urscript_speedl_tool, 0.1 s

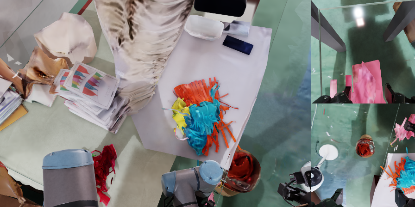R 406 830 171, 17 87 47, -95 1 31, 88. L 149 1232 202, -9 98 -16, -85 1 53, 60. Camera 1255, 0 88 47, 100 0 0

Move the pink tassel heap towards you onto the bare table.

speedl(in_tool([0.000, 0.000, 0.000, 0.00, 0.00, 0.00]), a=5) # right
rq_move(0) # right
speedl(in_tool([0.001, -0.003, -0.003, 0.00, 0.00, 0.03]), a=5) # left
rq_move(9) # left
